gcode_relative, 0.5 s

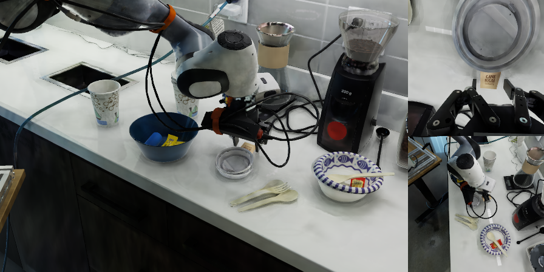R 707 201 18, 17 30 -94, -86 50 0, 58. Camera 532 -823 672, 5 85 -52, 100 -6 0

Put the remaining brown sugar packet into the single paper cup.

G91 G1 X0.2 Y-0.3 Z0.3 A0.0 B0.0 C0.0 S57.9
